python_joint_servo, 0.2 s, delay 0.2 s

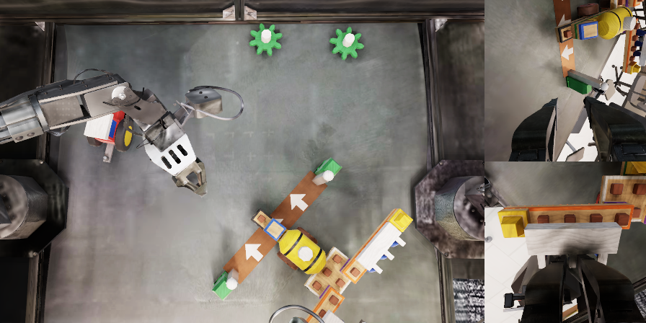R joints 38 9 4 0 78 78, -239 -160 150, 1 -1 -100, 79 -62 2, 8. L joints 27 0 20 -46 64 2, 38 73 177, -52 -45 -73, -53 -49 69, 29. Camera -6 -8 861, 12 1 -99, 0 -100 -1
right.servo_j([0.667, 0.155, 0.071, -0.008, 1.357, 1.355])
right.gripper.move(0.008)
left.servo_j([0.470, 0.006, 0.356, -0.804, 1.123, 0.040])
left.gripper.move(0.029)

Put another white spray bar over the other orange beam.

right.servo_j([0.662, 0.159, 0.087, -0.002, 1.339, 1.338])
right.gripper.move(0.000)
left.servo_j([0.471, -0.001, 0.357, -0.815, 1.123, 0.051])
left.gripper.move(0.030)
